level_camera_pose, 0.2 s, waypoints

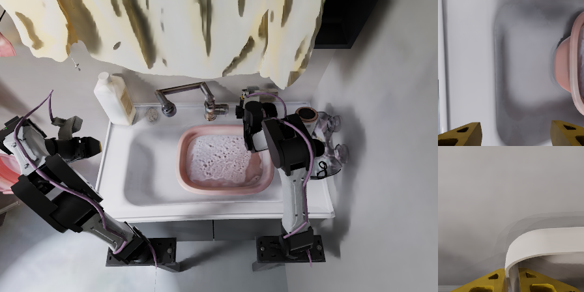R 116 840 657, -5 23 97, 100 0 5, 7. L -386 755 382, 43 81 40, 88 -48 3, 46. Camera 907, 1 88 47, 100 -1 0
R529710414495523597600500505007 L403689346543581540588452503046

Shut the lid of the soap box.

R530710411496504600600500504004 L403689345543581540588452503045
